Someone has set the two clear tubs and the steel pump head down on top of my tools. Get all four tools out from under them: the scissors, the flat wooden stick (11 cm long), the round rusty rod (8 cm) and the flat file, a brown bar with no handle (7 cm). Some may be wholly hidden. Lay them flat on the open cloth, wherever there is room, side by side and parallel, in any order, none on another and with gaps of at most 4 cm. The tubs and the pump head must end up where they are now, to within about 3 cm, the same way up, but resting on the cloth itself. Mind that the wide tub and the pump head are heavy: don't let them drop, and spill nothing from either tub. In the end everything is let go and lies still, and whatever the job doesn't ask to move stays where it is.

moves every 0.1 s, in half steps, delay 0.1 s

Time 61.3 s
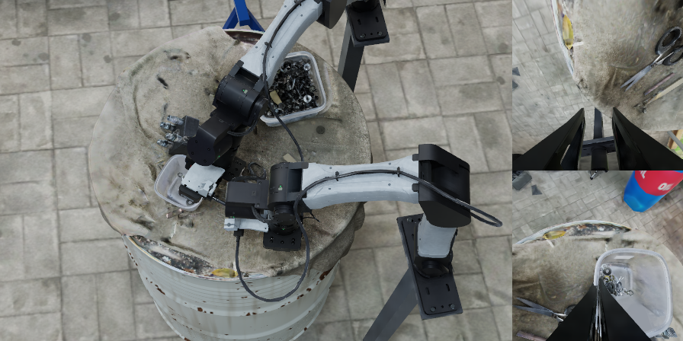C567 R476858387469586460410488543003 L511861363501600499508501600039

R470362582489498509498 L481504511
R469358596489498511498 L463504519500504500500
R473372602491498511498 L431510537500508500500
R481394605493496510498 L412522552500510498500
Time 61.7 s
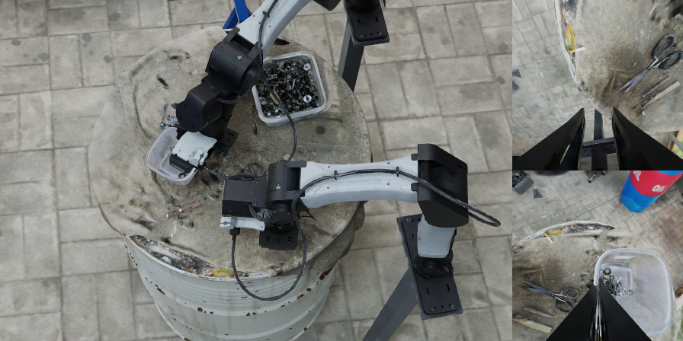C567 R471844399467584457411488545003 L505860364499600499509501600039

R484418609496496506498 L401530563498512496500
R484428611496494506498 L397528565498512496500
R486438609495494508498 L395528567500512498500
R489444603495494508498 L393530567500510498500
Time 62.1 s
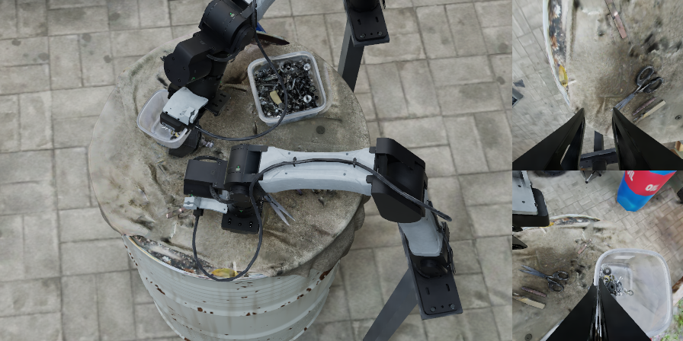C567 R467839416468585458412489545003 L487861374498600499516501599039

R492454584493494510498 L399532565500510498500
R495464568493492510498 L403534565498512498500
R501468544495492508498 L424534555498510498500
R504466526495494508498 L441534546498508498500
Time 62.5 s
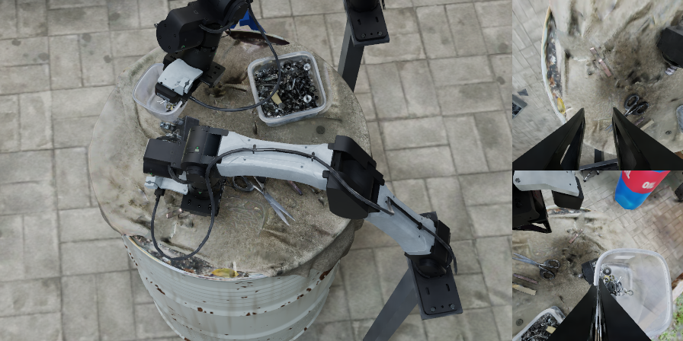C567 R465838426468585458411489545003 L471863383497600499521501598039

R505460516495494508498 L468530530498506496500
R505460516495496508498 L484530521
R505458514495496510498 L497530516498504496500
R505458516495498510498 L501530514498504496500
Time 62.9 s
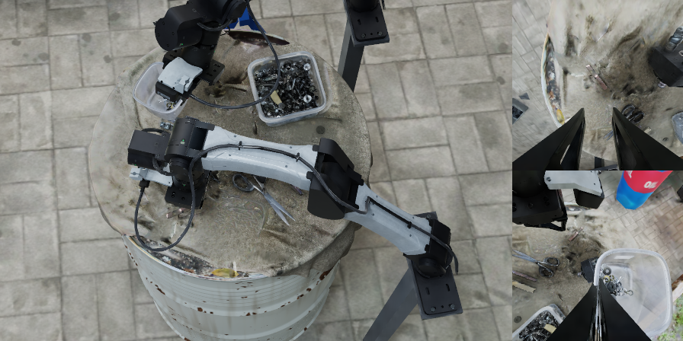C567 R466838426469585457411489543003 L467863385496600500522501598039

R503464514495498508498 L503530514498504494500
R499474510496500506498 L503530514498504494500
R498492506 L501530512498504494500
R500504502 L501524508
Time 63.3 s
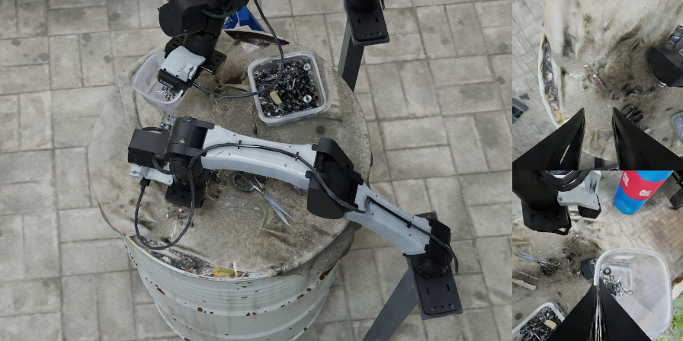C567 R466833428465582455411486543003 L467865386498600499523501597039

R500508500 L500510504
L498498500
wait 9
L494506500500486502500
L490514499500472504500
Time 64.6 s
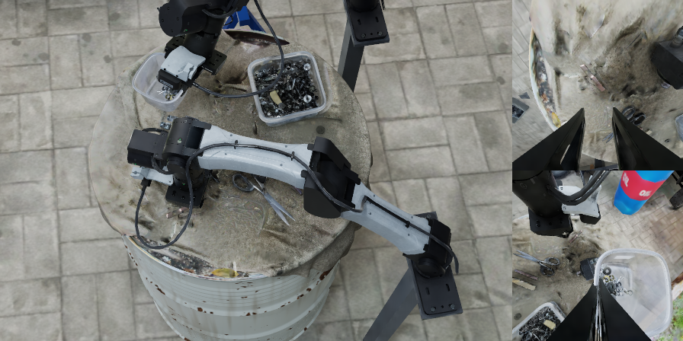C567 R466833428466582455411487543003 L467867387499600499524501597039

L486530497500448504500
L491544491500430500500
L495554488500418496496
L495560488498412496500
